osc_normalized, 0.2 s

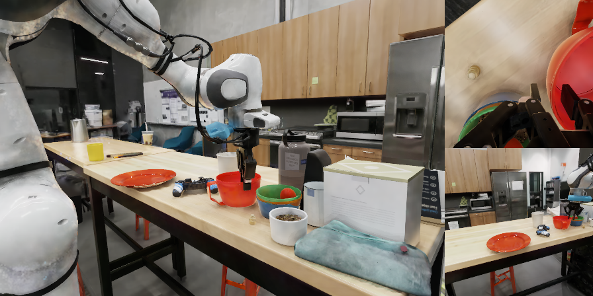R 462 -157 77, 8 6 -99, 77 62 10, 31. Camera -180 -476 294, 84 51 -15, 51 -86 -4

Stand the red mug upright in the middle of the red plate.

[-0.001, 0.000, 0.004, 0.000, 0.000, 0.000, 0.37]
